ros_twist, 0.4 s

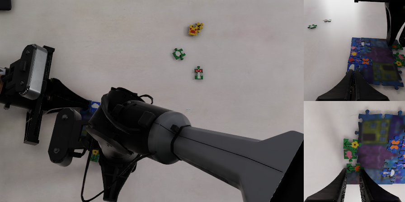R 190 -6 24, 1 0 -100, 98 -18 1, 17. L 278 62 11, -10 -89 -44, -99 10 2, 1. Camera 19 -10 831, 31 -6 -95, -1 -100 6

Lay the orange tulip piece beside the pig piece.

right_twist: {linear: {x: -0.007, y: 0.001, z: -0.015}, angular: {x: -0.01, y: 0.01, z: 0.04}}
right_gripper: {position: 0.013}
left_twist: {linear: {x: 0.000, y: 0.000, z: 0.000}, angular: {x: 0.00, y: 0.00, z: 0.00}}
left_gripper: {position: 0.001}
